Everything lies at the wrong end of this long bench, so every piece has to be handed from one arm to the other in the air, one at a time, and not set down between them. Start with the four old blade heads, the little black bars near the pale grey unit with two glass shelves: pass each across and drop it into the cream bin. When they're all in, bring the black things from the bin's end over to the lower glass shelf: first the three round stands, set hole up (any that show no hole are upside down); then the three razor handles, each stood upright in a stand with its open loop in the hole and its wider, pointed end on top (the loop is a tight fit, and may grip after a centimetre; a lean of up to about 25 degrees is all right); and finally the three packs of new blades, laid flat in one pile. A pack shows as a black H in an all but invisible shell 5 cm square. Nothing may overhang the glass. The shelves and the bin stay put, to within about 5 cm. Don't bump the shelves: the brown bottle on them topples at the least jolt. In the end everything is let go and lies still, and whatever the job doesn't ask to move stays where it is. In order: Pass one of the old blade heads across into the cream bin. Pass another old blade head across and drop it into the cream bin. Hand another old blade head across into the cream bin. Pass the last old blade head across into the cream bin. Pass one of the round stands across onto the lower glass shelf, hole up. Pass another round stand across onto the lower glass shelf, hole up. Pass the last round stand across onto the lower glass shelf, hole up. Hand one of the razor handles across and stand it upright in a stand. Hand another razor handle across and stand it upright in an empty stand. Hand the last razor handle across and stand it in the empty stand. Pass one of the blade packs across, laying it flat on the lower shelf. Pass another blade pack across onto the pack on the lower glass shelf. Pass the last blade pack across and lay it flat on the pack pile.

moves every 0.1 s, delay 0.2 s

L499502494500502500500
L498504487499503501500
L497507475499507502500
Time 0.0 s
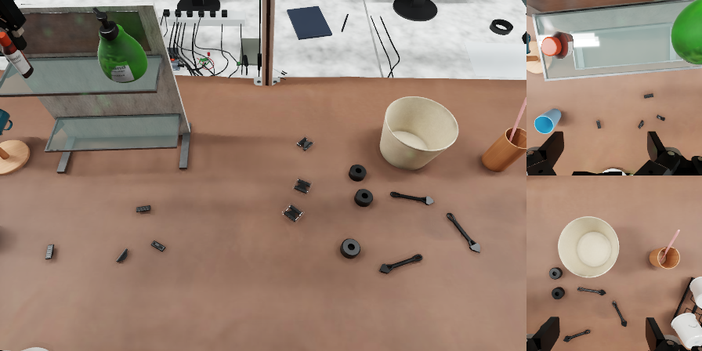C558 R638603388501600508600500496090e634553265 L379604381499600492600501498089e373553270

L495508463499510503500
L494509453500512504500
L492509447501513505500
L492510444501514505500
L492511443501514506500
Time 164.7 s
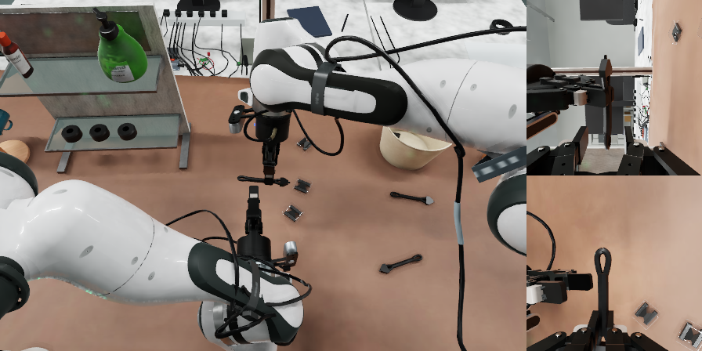C558 R506675354497590457508543590011e594590302 L497674348497500600499600500043e427580281

L502501518
L502501516
L502502515
L502502514
L502502514
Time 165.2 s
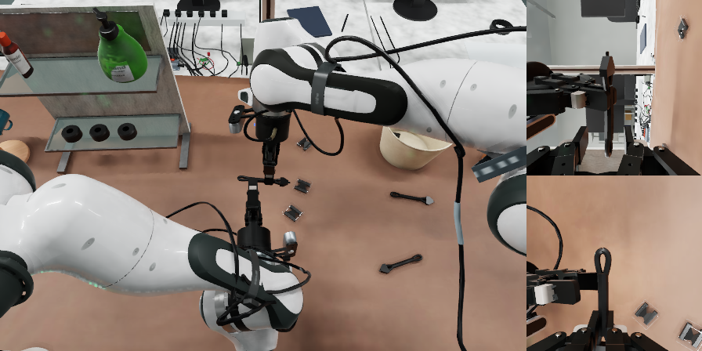C558 R506675354497590457508543590011e594590302 L496674353496499600500600501043e426581282

L502502513
L502502510
L502503507
L503503505
L503503505
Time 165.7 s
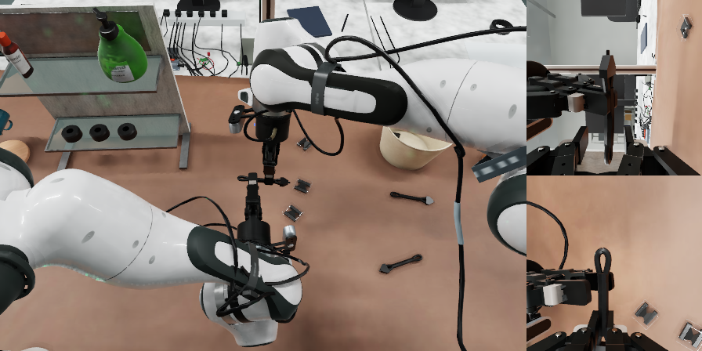C558 R506675354497590457508543590011e594590302 L496674356496499600501600501043e426581283

L503503505
L503503505
L503503505
L501503504
L501502503
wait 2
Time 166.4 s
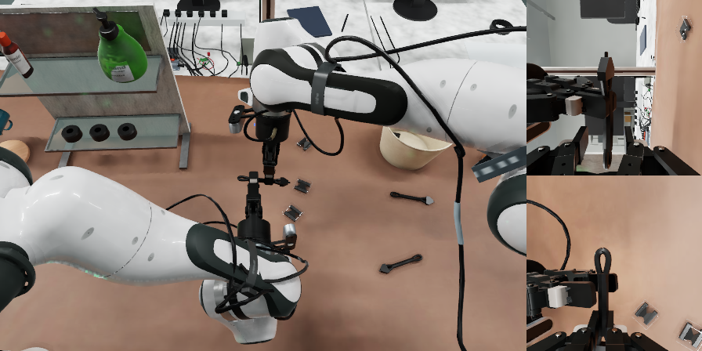C558 R506675354497590457508543590011e594590302 L497674358497500600500600500043e425581283

L501501498
L501501498
L501501498
L501501498
L501501498
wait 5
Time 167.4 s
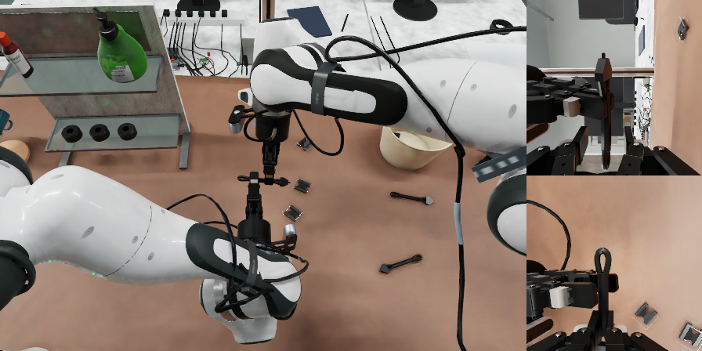C558 R506675354497590457508543590011e594590302 L497674357498500600499600500043e425581283

hold
hold
hold
hold
L500499500501500500460
L500499501501500500460
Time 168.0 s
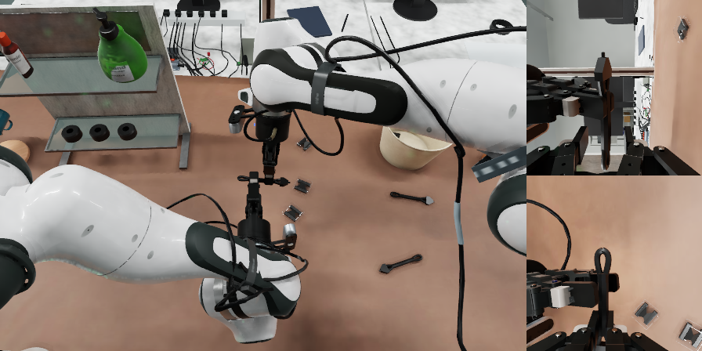C558 R506675354497590457508543590011e594590302 L497674358498500600499600500043e425581284

L500499501501500500460
L499499501501500500475
L499499501500500500489
L499499501500500500489
R500500500500500500540 L499499501500500500489
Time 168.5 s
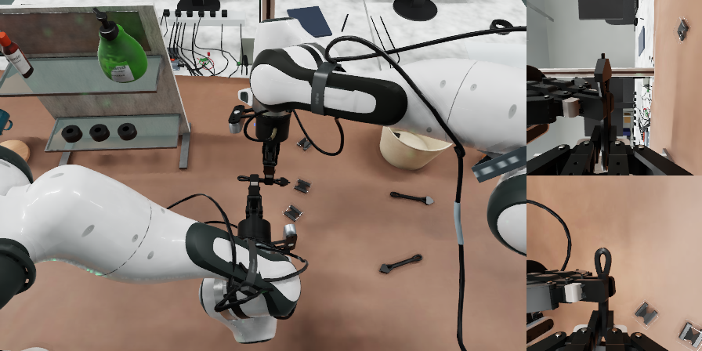C558 R506675354497590457508543590011e594590302 L497674358498500600499600500012e425581284

R500500500500500500540
R500500500500500500540
R500500500500500500540
R501491503500500500537
R502483506500500500525
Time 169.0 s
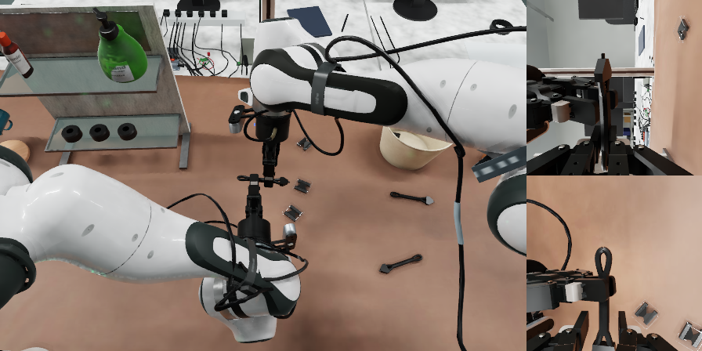C558 R506675354497590457508543590041e594590302 L497674358498500600499600500012e425581284

R512475503501500500513
R521471500503501500500
R531480490503501500500 L493499500501499498490
R539489479504501499500 L486499501502498495490
R543499470504501500500 L473498503503496491490
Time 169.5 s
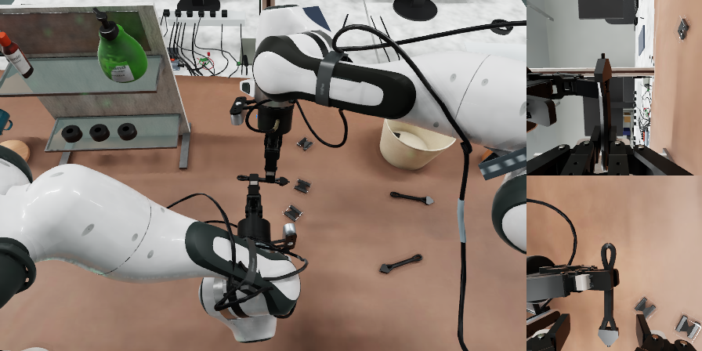C558 R508669355497591459508542591072e595587301 L497674358498500600499600500012e425581284

R543506464504501500500 L460498504505494487490
R543509461504501501500 L449498504506492485490
R543509460503501502500 L443497504506491484490
R542509460503501503500 L440496503506491483490
R541508461503501504500 L439494503506491483490
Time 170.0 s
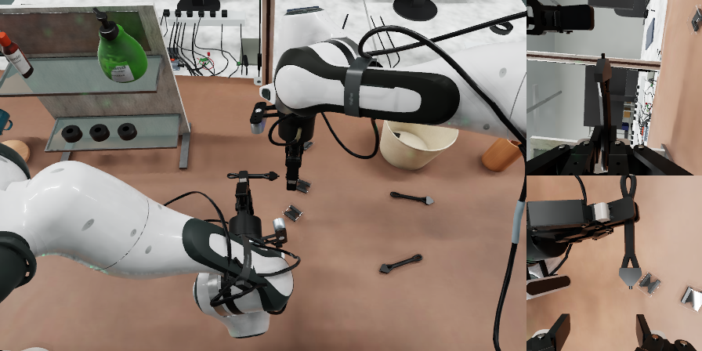C558 R521668348500593464511536593072e604573292 L489675360493497600510599504012e424581285

R542509463503501504500 L439491503506491482490
R542509465504501504500 L439489502506491482490
R543510468504501504500 L439488502506491482490
R543511471504501504500 L438487502506491483490
R544513475505501504500 L438487502507491483490
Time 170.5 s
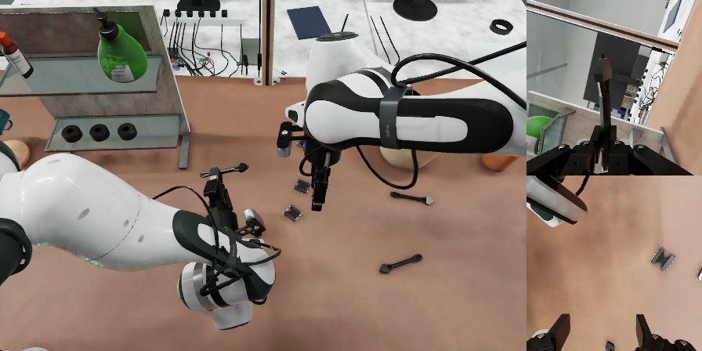C558 R535671338501595467513532594072e612562279 L471676364482494598529595512012e421580288

R545514480505501504500 L438488502507490483490
R545515485505501504500 L438488501507490483490
R545515489505502504500 L438488501507491483490
R545516495505502504500 L438488501507491483490
R544516499505502505500 L438488501507491482490
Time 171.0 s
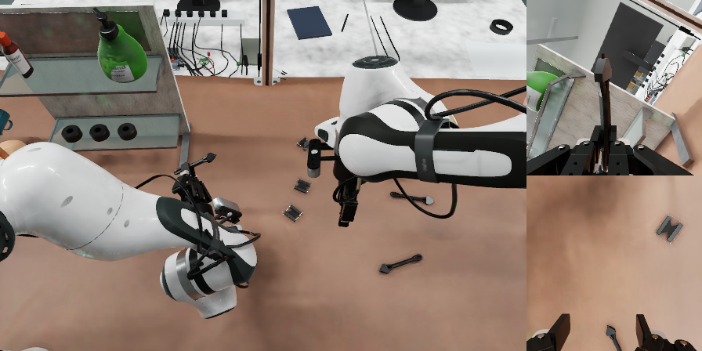C558 R550675332502596472514527595072e618556268 L452675367470493595546586521012e416577289

R543517503505501505500 L438488500507490482490
R542517506506501504500 L439489500507491482490
R540518510506501504500 L439490500506491482490
R539518513506501503500 L440491500506491482490
R539518517506500503500 L439491500506491482490
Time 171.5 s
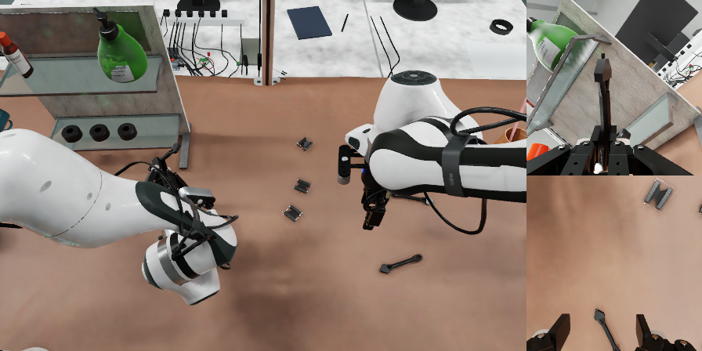C558 R565682334501597477516523596072e622553263 L433674370459492591559574533012e411573290

R539518519506500502500 L439491500506491482490
R540518521506499501500 L439491499506491481490
R540519522506499500500 L439491499506490481490
R539521523506499500500 L440491498506490481490
R538523523506499500500 L440491498506490481490
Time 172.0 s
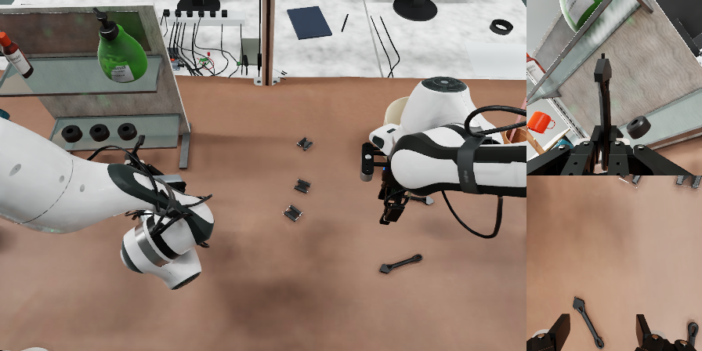C558 R578687340498598482518518597072e624553264 L415673373449495586568559543012e404569290

R538524523505498500500 L441491499506490481490
R538525523505498500500 L441491500506490482490
R538525524505498500500 L442491503507490482490
R538525524505499500500 L444492505507491482490
R538525524505499500500 L447493510508491483490
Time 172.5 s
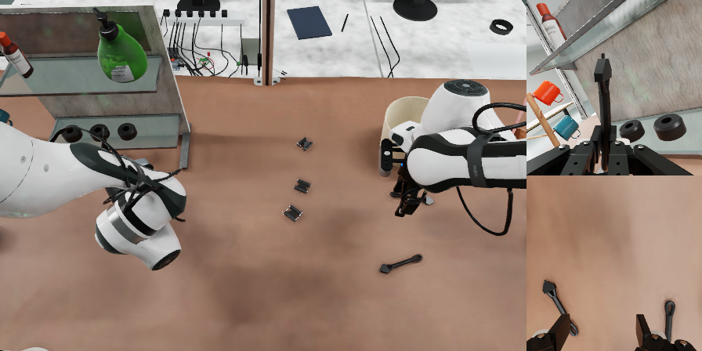C558 R591693349499599487520513597072e625554268 L396673377440502580573541554012e396565288

R538524523505498500500 L449494514508492484490
R537524523505498500500 L453494519509493485490
R537524524505498499500 L456496523509493486490
R535526524505498499500 L461496529509493487490
R534527524505498499500 L465497534509493488490
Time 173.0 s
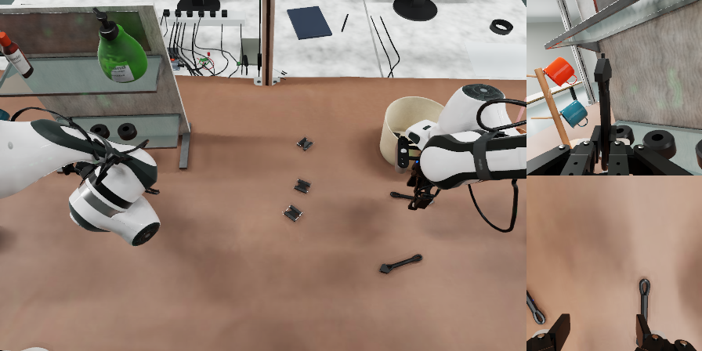C558 R604700357499600492521508597072e627556275 L378672383433507573573524564012e389562287

R529531522505498500500 L469499537508493489490
R525532520504498500500 L473502536508494491490
R519529516503498500500 L479506530506495492490
R514527512503498500500 L483510526506496493490
R510523510503498500500 L486511522505496494490
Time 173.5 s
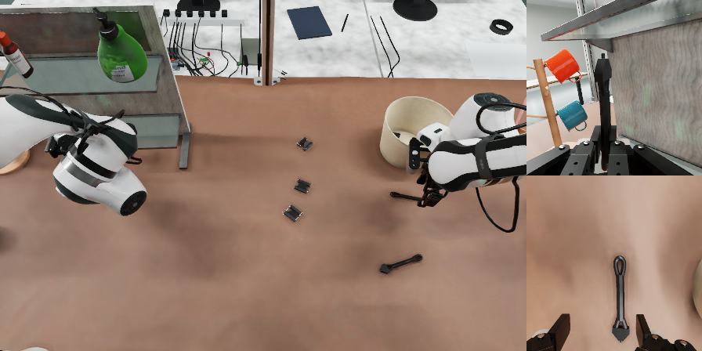C558 R615709364500600496522504597072e629560283 L366670395428509569569511571012e385563290

R508520508503498500500 L488510519505497495490
R507517506502498500500 L489509517504497495490
R507515506502498500500 L490507514504498495490
R506511505502497500500 L492506511504498496490
R506511505502497500500 L493507509503498496490
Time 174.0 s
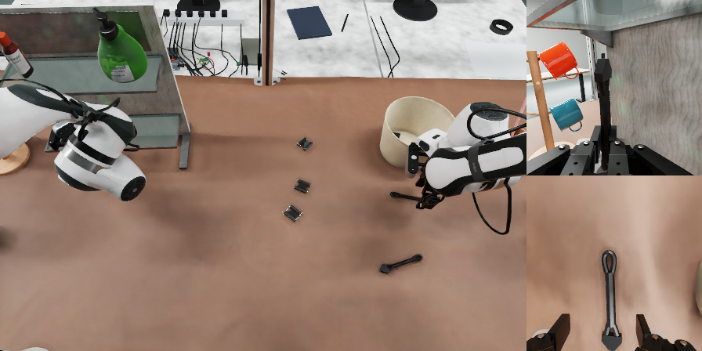C558 R617716366500600497523503597072e629563289 L362672402426509567567505574012e384566295

R505511504502497500500 L494509507503499497490
R505512503502498500500 L495511507503499497490
R505512503502498500500 L494511506503499497490
R506510503502498500500 L495509505503499497490e496507509
R505508503502498500500 L495506504503499497490e496505507
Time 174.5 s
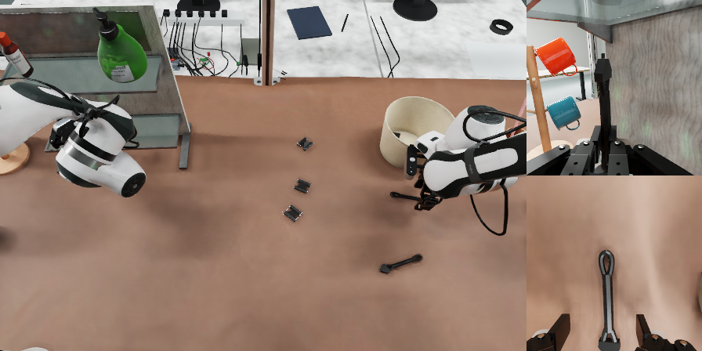C558 R617719366500600498523502597072e629565291 L361674404426510566567504575012e383568297

R505505503502498500500 L496504503503499497490
R505504503502498500500 L497501502503499498490
R505503503502498500500 L498501502503499498490
R505503503502498500500 L499501502503499498490
R505503503502498500500 L499501502503499498490
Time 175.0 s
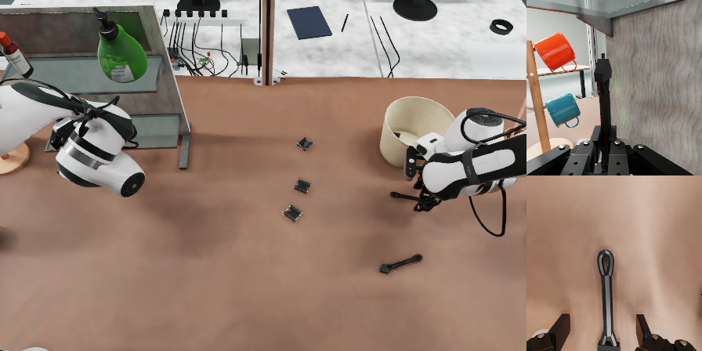C558 R618721366500600498523502597072e629565292 L360676405425511566566503575012e382569299

R505503503502498500500 L499501501503499498490
R505504501 L499501501503499498490
R503503500 L499501501503499498490
R501502498 L499501501503499498490
R500501498 L498501501503499498490
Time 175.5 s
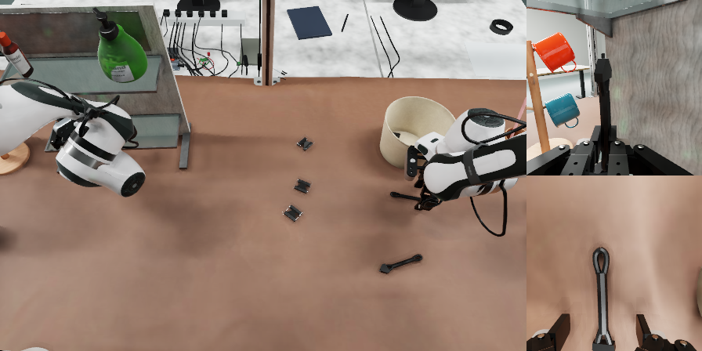C558 R619721367500600499522501598072e629566293 L360676405426510566566503575012e382569299

R499500498 L498501501
L498501501
R499500498
R499500498
R499500498
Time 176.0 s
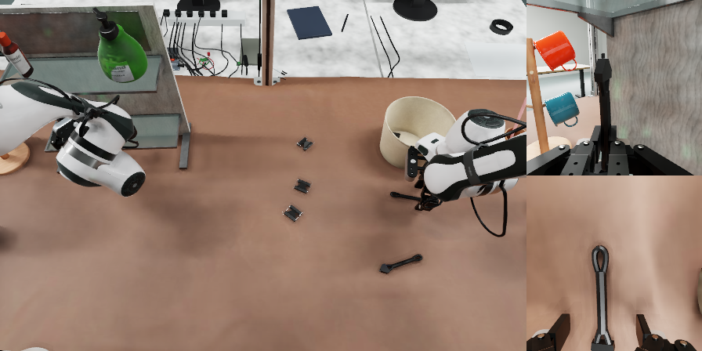C558 R619721367500600499522501598072e629566293 L360676405425511566566501575012e382569299

R499500498
R499500498
R500500498
R500500498
R499500498 L500504499499500501490
L500508499
L500508499
L501509500
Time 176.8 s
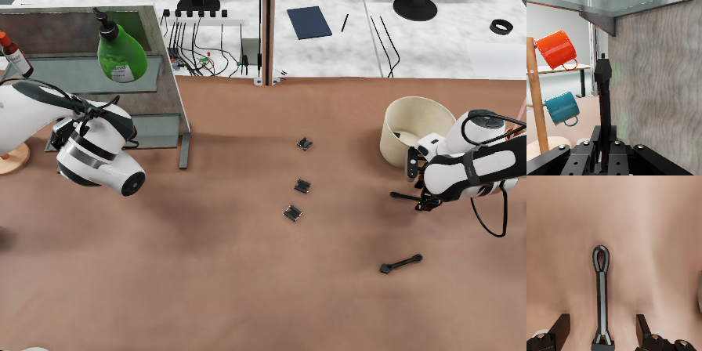C558 R619722367500600499521501598072e629566293 L359676405425510565566500575012e382569300

L501509500
L501509501
L501509501
L501511500
L501510500e496507508
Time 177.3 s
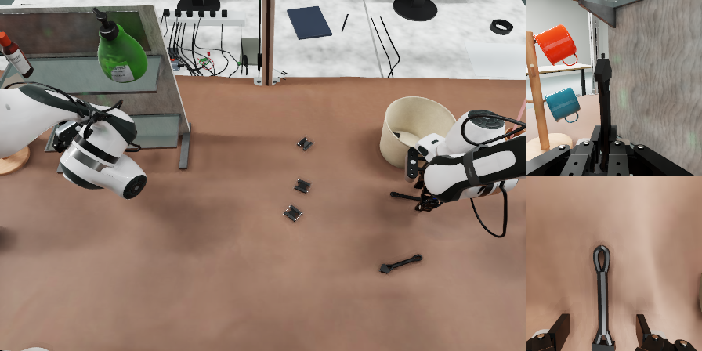C558 R619722367500600499521501598072e629566293 L359679405425510565566501575012e383571302

L502510499e495506507
L502510499
L501510499
L501510499
L501509499
